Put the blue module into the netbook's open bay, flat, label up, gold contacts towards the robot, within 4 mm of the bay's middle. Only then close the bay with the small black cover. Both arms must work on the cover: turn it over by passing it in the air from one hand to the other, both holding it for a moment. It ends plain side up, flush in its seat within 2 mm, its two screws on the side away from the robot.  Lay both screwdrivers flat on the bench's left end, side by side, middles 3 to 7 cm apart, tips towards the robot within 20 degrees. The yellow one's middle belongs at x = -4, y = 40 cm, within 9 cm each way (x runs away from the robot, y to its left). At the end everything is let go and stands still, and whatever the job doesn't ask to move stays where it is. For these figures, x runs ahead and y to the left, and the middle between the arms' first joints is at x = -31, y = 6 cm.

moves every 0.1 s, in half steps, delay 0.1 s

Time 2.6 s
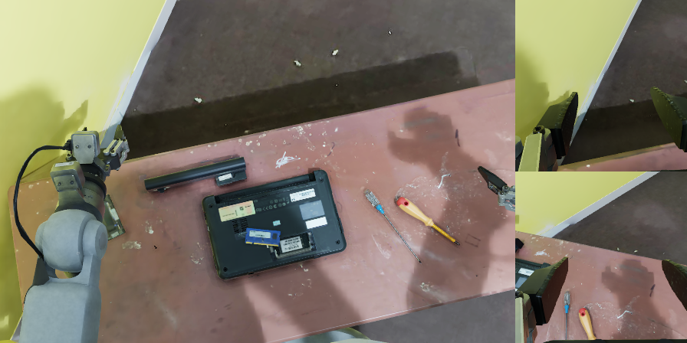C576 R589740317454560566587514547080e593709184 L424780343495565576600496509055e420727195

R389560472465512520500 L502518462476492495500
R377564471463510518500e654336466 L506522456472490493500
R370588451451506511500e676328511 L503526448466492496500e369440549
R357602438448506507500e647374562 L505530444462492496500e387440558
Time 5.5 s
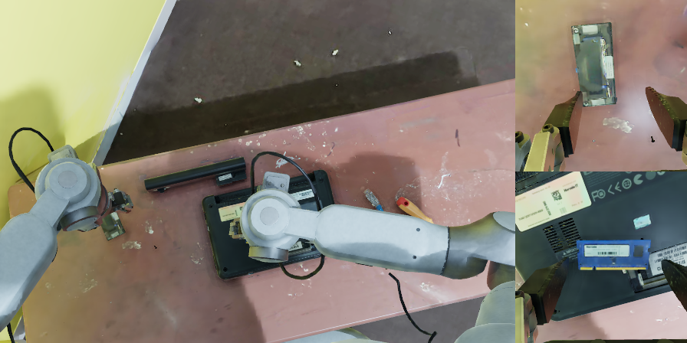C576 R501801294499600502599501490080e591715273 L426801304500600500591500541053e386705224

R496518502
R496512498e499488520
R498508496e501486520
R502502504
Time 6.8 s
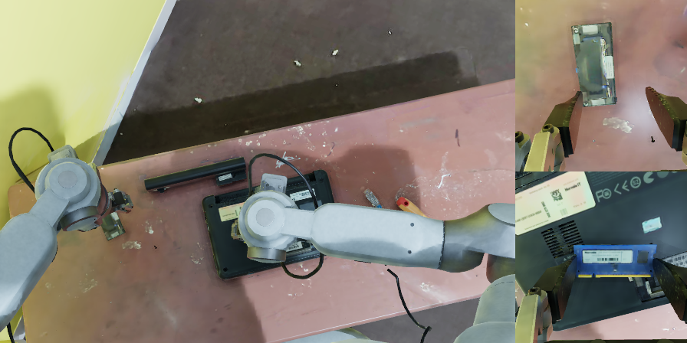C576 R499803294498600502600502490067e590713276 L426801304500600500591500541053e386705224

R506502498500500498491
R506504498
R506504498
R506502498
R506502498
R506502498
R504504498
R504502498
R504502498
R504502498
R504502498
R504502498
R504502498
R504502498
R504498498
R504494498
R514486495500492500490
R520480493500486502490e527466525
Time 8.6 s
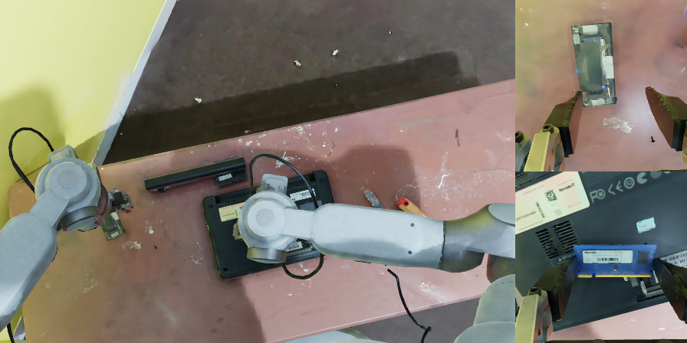C576 R502803294500600503600500492067e592711276 L426801304500600500591500541053e386705224

R535482486498472502490e543450528
R549486485498458502490
R549496481496462500490
R537502484498470500490
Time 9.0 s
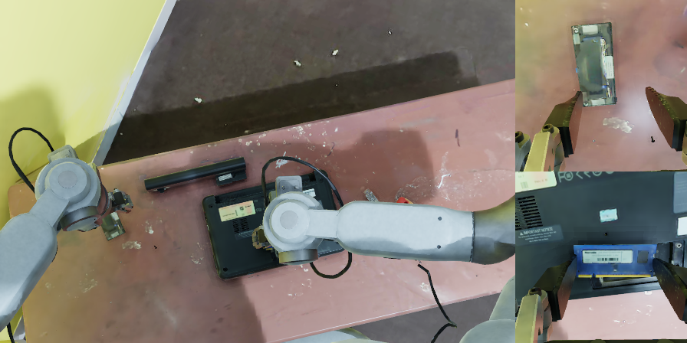C576 R513802291501600501599499515067e600704279 L426801304500600500591500541053e386705224

R513502489498482502490
R504504494498494502490
R492500498
R494498500e500492508
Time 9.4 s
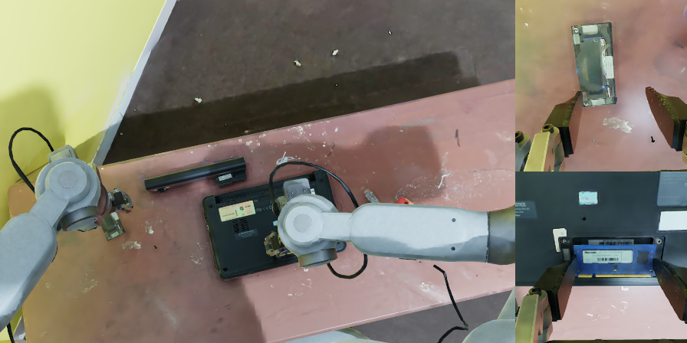C576 R516803290501600500597499523067e603701279 L426801304500600500591500541053e386705224

R492496498e500492508
R492496500
R492496498
R490496497
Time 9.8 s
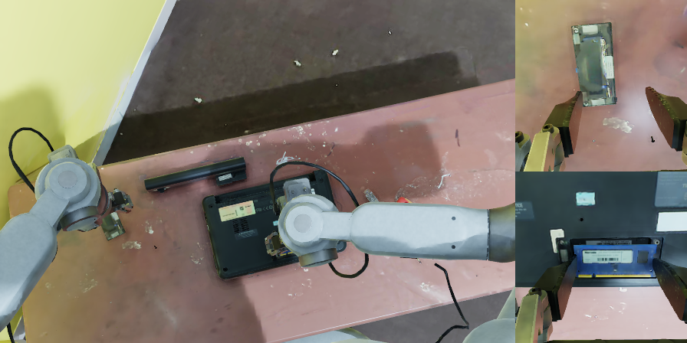C576 R516803290501600500597499523067e603700280 L426801304500600500591500541053e386705224

R492496498
R494496498
R496498500
hold
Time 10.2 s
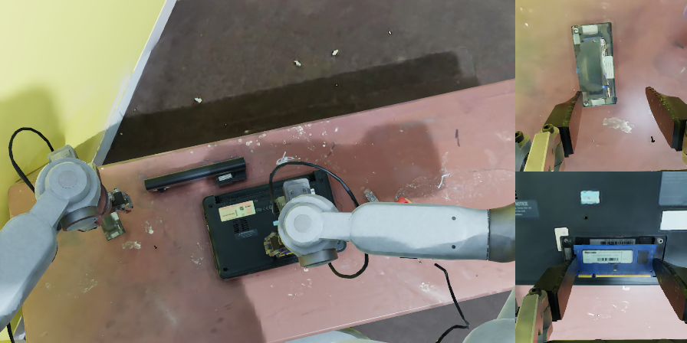C576 R515802289500600500597500523067e603700280 L426801304500600500591500541053e386705224

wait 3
L496508502
R500502500 L490516501
R500506498 L482530499500498500500e485480511
R502508498 L480538497e483476517
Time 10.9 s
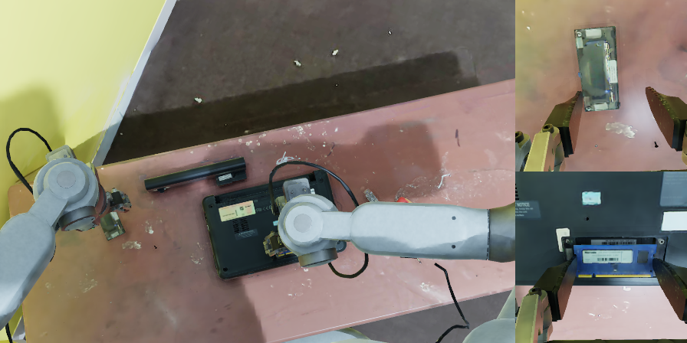C576 R515803290500600500597500523067e603700280 L425805304501600501591499542053e386704225

R502510498 L476536495
R502512496 L486530497
R502510494e495494510 L496520500
R500508494e495492512 L502512498e491482520
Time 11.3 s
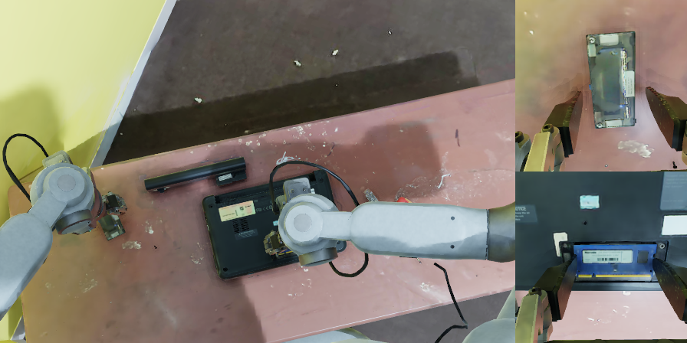C576 R515804289500600500597501523067e603700280 L421810304500600500591500542053e384702227

L504506498e489480519
L500504498
L500504498
L500504498
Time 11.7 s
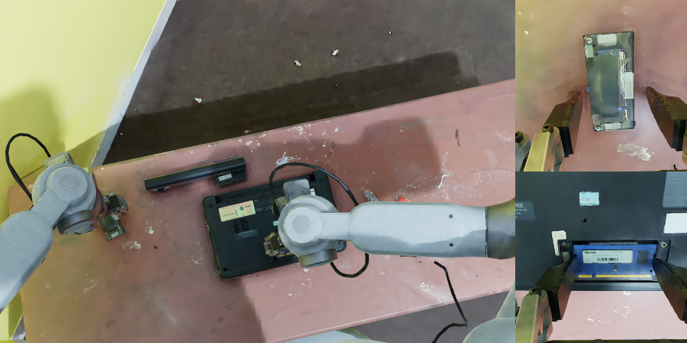C576 R515805290500600500597500523067e602700281 L422811304500600500591500542053e383700229

L500504496
L500504496
L500502496
L500502496
L500504496
L500504496
L500502496
L500502496
L500504496
R500500500500500500514 L500504496500498500477
R500500500500500500507 L500504496500498500477
L504502496500500500484
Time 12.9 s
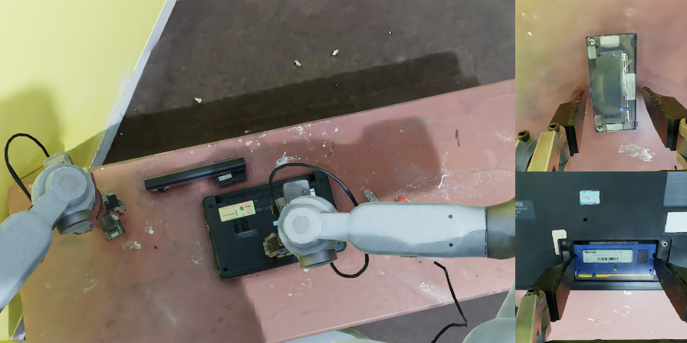C576 R515805289500600500597500523074e602700281 L421810304500600501591500542039e383700229

L506502494500500500492
L504502494498500500492
L504502494498500500492
L504502496
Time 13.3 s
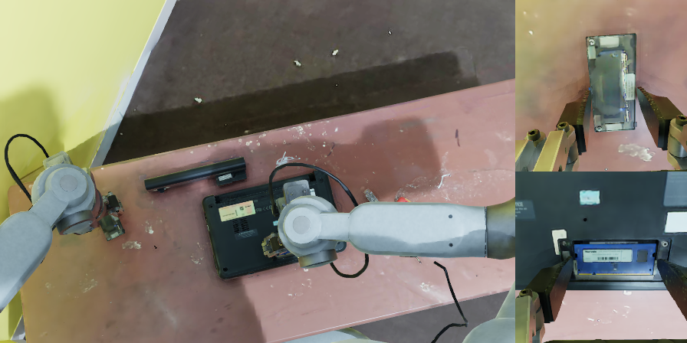C576 R515805289500600500597500523074e602700281 L421810304500600500590500543039e383700229

L504502496
L504502496
L504502496
L504502496
L504502498
L504502498
L502502498
L502502498
L504502498
L504502498
L502502498
L502502498
R500498500 L504496498
R500496500 L504492498
R500488500500502502500 L506478498504506496490
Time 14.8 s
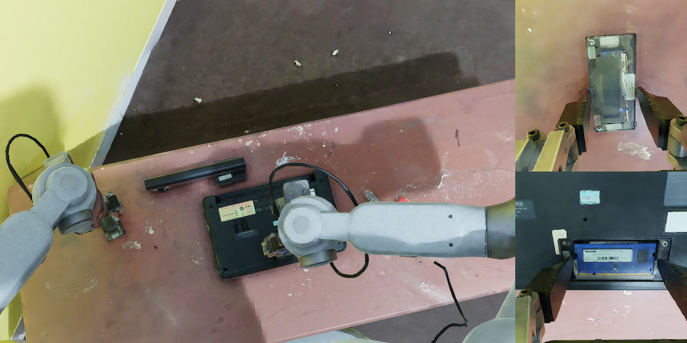C576 R515805289500600500597500523074e603699281 L422810304500600500590500543039e382698228

R502480500500502504500 L508464500510508495490e468458490
R504468506497502512527 L518446499521516489490e453438471
R500460508493502520527 L532434500527524483490
R501450512491506528519 L544428492535530478490
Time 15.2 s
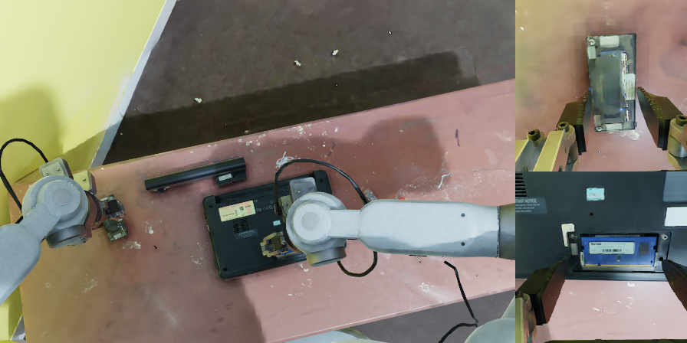C576 R514799289491600496597509522096e609694279 L426801303509599512594488532039e375690222

R497444514488508535505 L557428489542536472490
R499440516488508543500 L561430483542538470490
R497438518485508547500 L565432483542538470490
R499444512483510547500 L567440482542538470490
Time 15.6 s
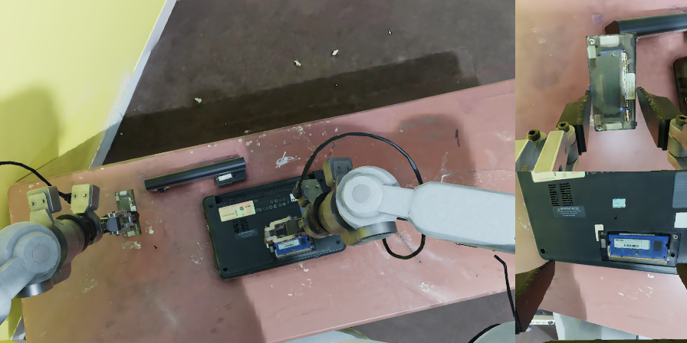C576 R511786291460591487590542515100e621683272 L439787303536586536593462498039e369677210

R495448514481510549500 L569444480542538470490
R495456512481510547500 L567452482542536472490
R495460516484510545500 L565458483542536472490
R491464512482510545500 L567464484542536472490
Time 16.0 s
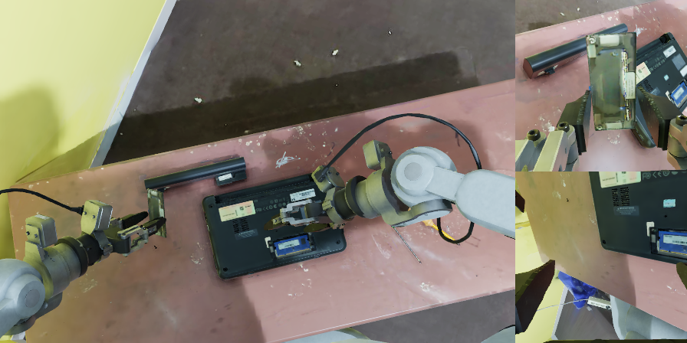C576 R507774293428567480568573502100e627677266 L455775300565561546576450459039e368674206

R489468511481510547500 L571466488542536472490
R483474511481510547500e485522513 L575472490542536472490
R477478509482510545500e475534521 L576476494544536470490
R478484507484506543500 L578482494542536472490
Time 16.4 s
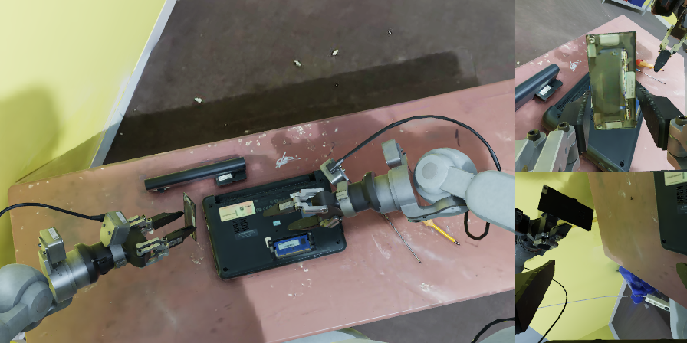C576 R501765295408533479536592487100e625682267 L473767297587529539549454426039e372684210

R476484507484506541500 L576484496541534474490
R480494501484506533500 L566484504537530476490
R484498499489506525500 L554492505531524482490
R490502499491504516500 L534498508521516489490
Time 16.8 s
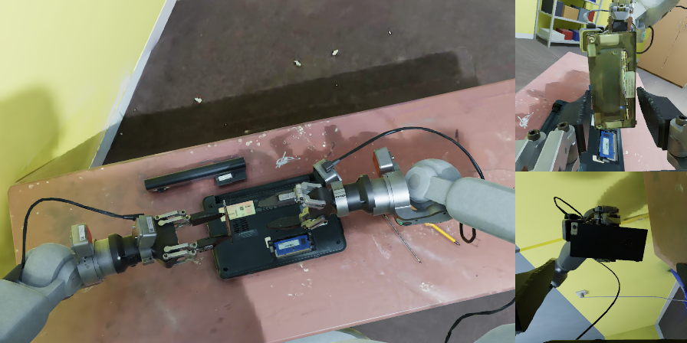C576 R496760297402505481509597477100e619689271 L488763295597504522522470407039e381699218

R494504498493502510500e479504527 L522500505512510493490e531536512
R498504498e487494525 L508500506508504498490e518520499
R500506496 L500498508
L496498506
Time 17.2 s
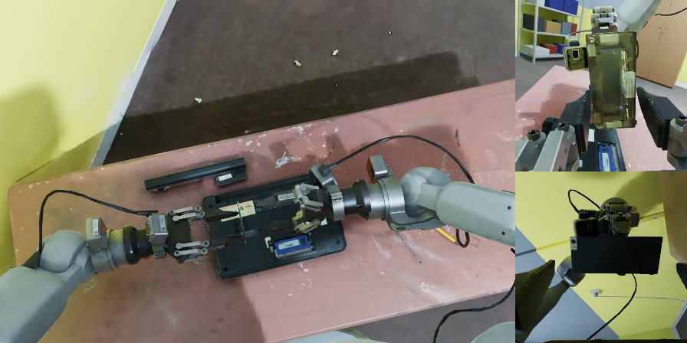C576 R495760296402500482505596474100e616691274 L491763295598500518517474405039e386705220

L496498504
L496498504
hold
hold
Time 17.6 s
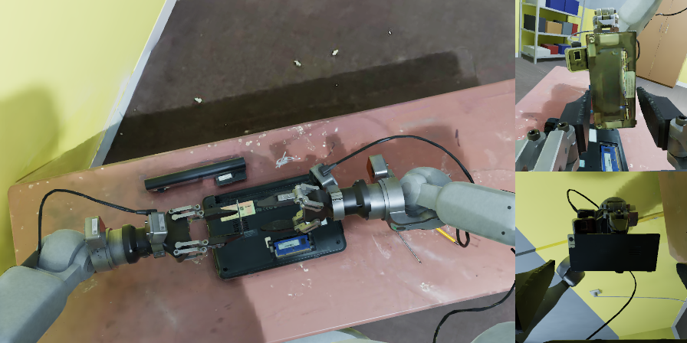C576 R495760296402500482505596474100e616691274 L491763295598500518518475405039e386705220

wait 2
R494500500
R488500497502500498500
R474500493
R464496490e485494527
R464496490500498500500e482492531
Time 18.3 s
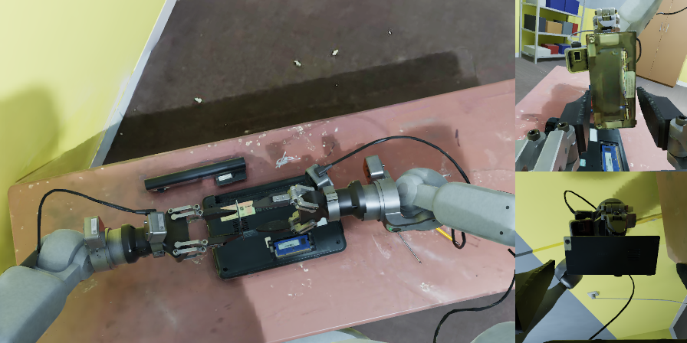C576 R491761296401501484505597475100e615691275 L491763296598500518518475405039e386705220

R473500487
R482500493
R488500493
R494500496e493492516
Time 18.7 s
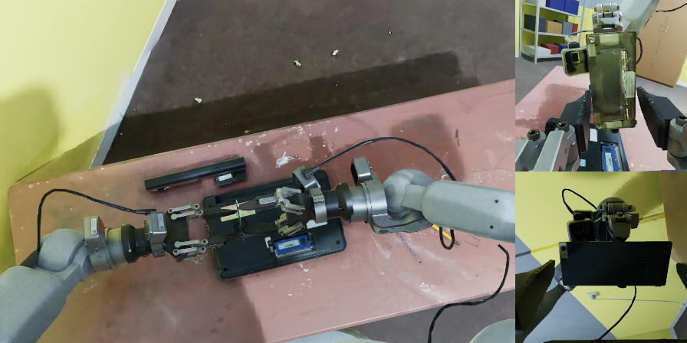C576 R487760295402501482506597475100e613691278 L491763296598500518518475405039e386705220

R496500498e493492516
R498500496
hold
hold
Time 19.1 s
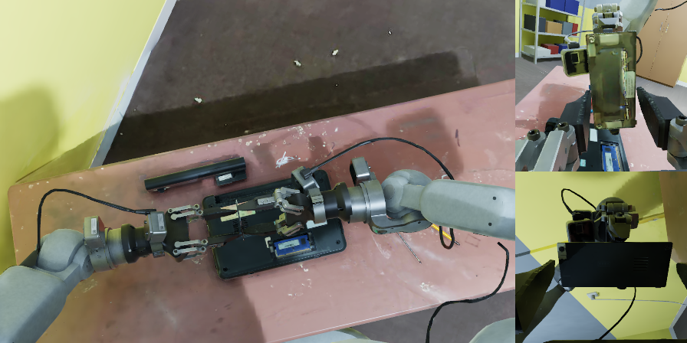C576 R487761294402502482506597475100e612690280 L491763296598500518518475405039e386705220

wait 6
R500500500500500500478
R500500500500500500478
R500500500500500500483
R500500500500500500490
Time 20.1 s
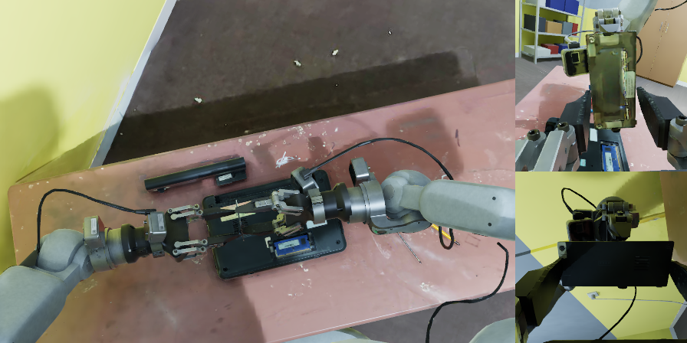C576 R487760294402501482506597475088e612690280 L491763296598500518518475405039e386705220

R500500500500500500490
R500500500500500500490
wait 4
L500500500500500500518
L500500500500500500518
L500500500500500500514
